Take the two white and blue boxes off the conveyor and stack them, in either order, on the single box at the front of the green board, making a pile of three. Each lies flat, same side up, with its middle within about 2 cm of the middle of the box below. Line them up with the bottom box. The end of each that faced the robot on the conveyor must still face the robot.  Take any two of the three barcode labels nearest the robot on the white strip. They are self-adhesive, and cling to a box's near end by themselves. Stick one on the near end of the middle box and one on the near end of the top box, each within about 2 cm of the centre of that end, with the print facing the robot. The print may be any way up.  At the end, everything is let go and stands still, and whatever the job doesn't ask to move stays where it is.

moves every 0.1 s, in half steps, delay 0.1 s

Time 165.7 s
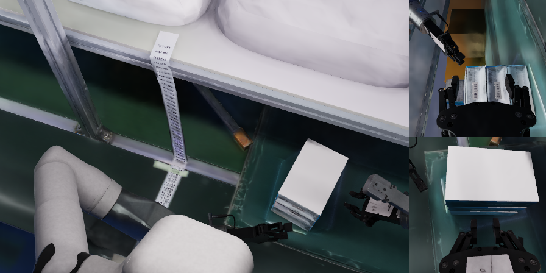C564 R583781343441567545548485586023e612720236 L547793328600499508501600501069e419754351

hold
hold
hold
hold
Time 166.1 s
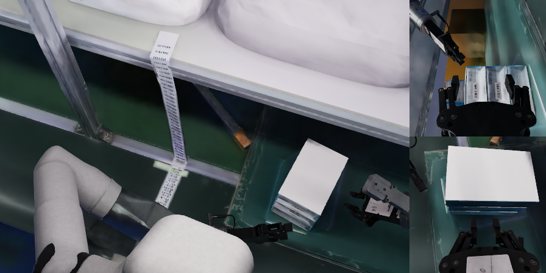C564 R583781343441567545548485586023e612720236 L547793328600499508501600501069e419754351

hold
hold
hold
hold
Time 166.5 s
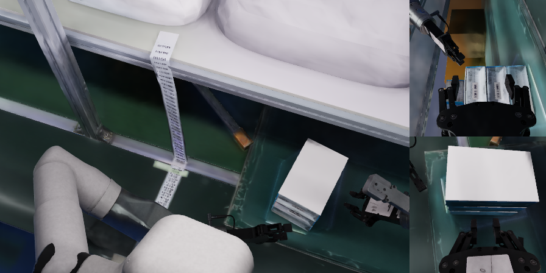C564 R583781343441567545548485586023e612720236 L547793328600499508501600501069e419754351

hold
hold
hold
hold
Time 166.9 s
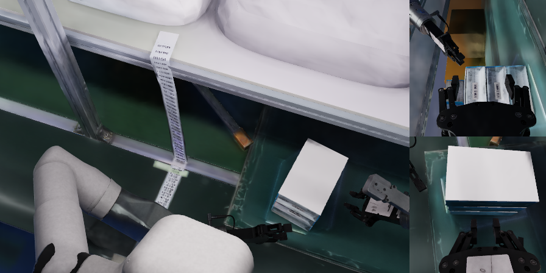C564 R583781343441567545548485586023e612720236 L547793328600499508501600501069e419754351

done
